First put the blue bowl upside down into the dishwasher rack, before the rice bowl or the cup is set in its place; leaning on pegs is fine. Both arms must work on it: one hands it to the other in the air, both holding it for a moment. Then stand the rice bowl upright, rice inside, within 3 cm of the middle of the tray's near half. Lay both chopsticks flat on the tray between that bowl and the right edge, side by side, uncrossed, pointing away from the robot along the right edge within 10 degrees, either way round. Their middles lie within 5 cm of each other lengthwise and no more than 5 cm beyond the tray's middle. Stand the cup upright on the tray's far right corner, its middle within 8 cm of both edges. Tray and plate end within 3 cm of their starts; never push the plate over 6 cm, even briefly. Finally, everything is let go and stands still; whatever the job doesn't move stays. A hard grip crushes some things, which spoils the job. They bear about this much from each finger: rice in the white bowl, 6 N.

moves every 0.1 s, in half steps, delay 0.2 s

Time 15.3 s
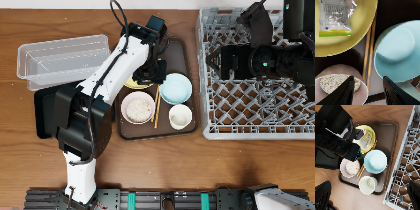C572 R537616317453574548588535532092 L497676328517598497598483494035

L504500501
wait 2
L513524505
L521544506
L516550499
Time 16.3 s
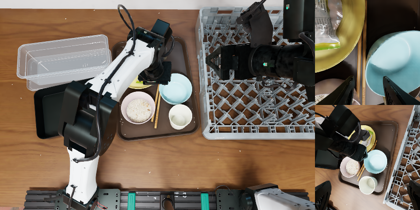C572 R537616317453574548588535532092 L502682331519598500598481490035

L495538487493494505500
L495534487493494505500
L495532487493494503500
L497532487495496503500
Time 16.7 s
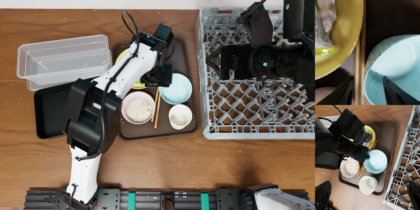C572 R537616317453574548588535532092 L503686331519598499598481491035

L495534487493496505500
L495530487493496505500
L495524487493494505500
L492518488495494503500
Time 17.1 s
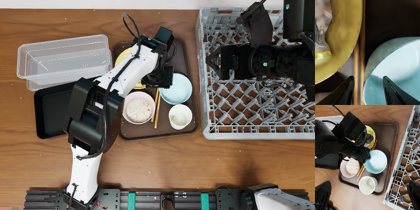C572 R537616317453574548588535532092 L504689331519598499598481491035

L492514488495494503500
L492514488495496503500
L492512488495496503500
L492512488495496503500
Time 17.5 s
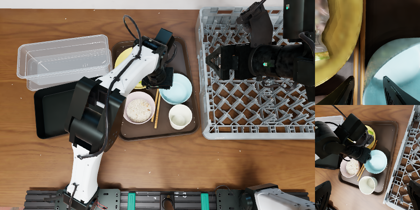C572 R537616317453574548588535532092 L504690331519598499598481491035

L492512488495496503500
L492512488495496503500
L492512488495496503500
L493508493495496503500
L497504495
L496502497
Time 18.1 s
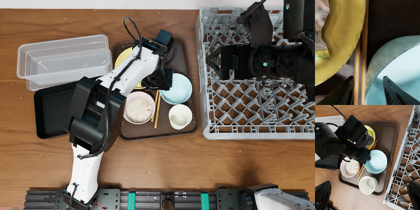C572 R537616317453574548588535532092 L503691330518598498598482492035

L496502497
L496502497
L496502497
L496502497
L496502497
L496502497
hold
L498502500500500500465
L498502500500500500465
